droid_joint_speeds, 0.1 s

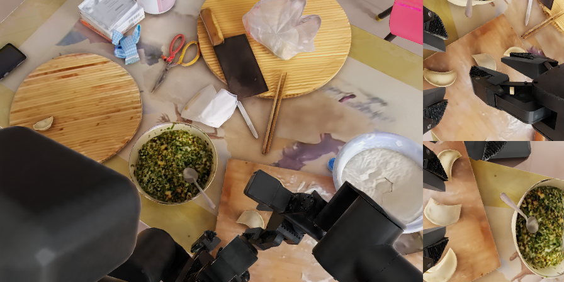R joints -21 -69 53 -129 -23 44 31, 295 -174 90, 9 46 -88, 98 -19 0, 51. L joints -8 7 -70 -114 60 54 82, 211 -138 98, 56 -18 -81, -50 -85 -16, 52. Camera 52 -149 995, 40 11 -91, 28 -96 0

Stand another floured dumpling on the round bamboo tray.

[-0.02, 0.00, 0.04, 0.04, 0.08, -0.11, 0.09, 0.37, 0.20, -0.10, 0.07, 0.03, -0.46, 0.16, -0.20, 0.37]
